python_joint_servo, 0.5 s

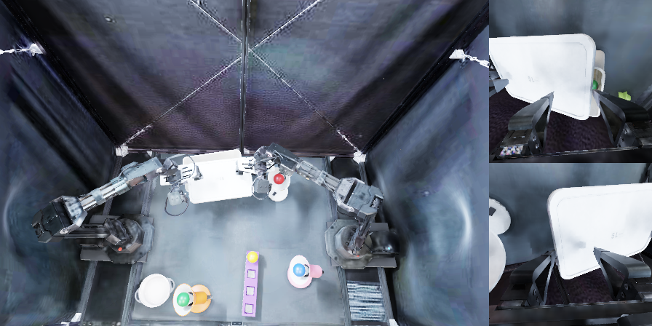R joints -32 14 -12 13 67 -134, 230 -14 212, 1 39 -92, -16 91 38, 62. L joints 38 -20 26 -8 60 121, 192 188 224, 14 -39 -91, -12 91 -41, 62. Camera -219 6 1230, 44 -1 -90, 2 -100 3
right.servo_j([-0.565, 0.243, -0.203, 0.225, 1.172, -2.338])
right.gripper.move(0.062)
left.servo_j([0.664, -0.354, 0.460, -0.144, 1.047, 2.119])
left.gripper.move(0.062)

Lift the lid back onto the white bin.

right.servo_j([-0.595, 0.382, -0.390, 0.276, 1.210, -2.418])
left.servo_j([0.783, -0.309, 0.462, -0.203, 1.011, 2.241])
left.gripper.move(0.061)
